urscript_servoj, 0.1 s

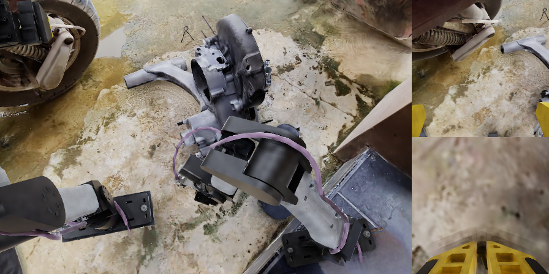R joints 50 134 42 15 0 -10, 121 39 9, 9 23 -97, 98 -22 4, 8. L joints 12 78 98 -82 5 11, 254 379 486, 45 16 -88, 31 -95 -1, 94. Camera -35 12 899, 33 5 -94, 11 -99 -1
servoj([0.8716, 2.3314, 0.7385, 0.2686, -0.0013, -0.1798]) # right
rq_move(234) # right
servoj([0.2165, 1.3560, 1.7112, -1.4357, 0.0889, 0.1842]) # left
rq_move(0) # left

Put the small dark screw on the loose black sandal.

servoj([0.9081, 2.2585, 0.6867, 0.2431, 0.0095, -0.1220]) # right
rq_move(255) # right
